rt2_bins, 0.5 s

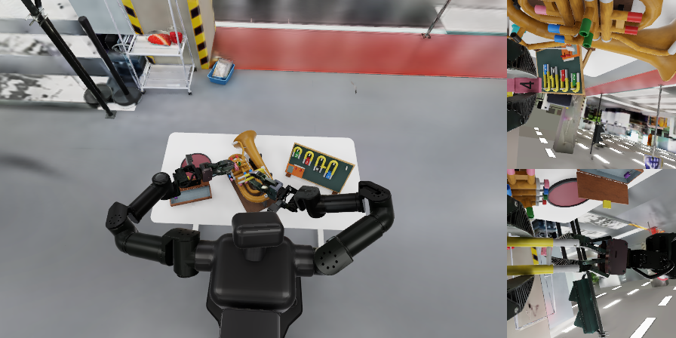R 408 39 291, 52 85 -11, 26 -4 97, 46. L 476 131 267, 44 -86 -25, 28 -13 95, 19. Camera -147 -10 1415, 47 3 -88, 5 -100 -1

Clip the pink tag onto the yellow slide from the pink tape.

0 128 128 128 128 128 128 170 106 106 139 116 125 132 238
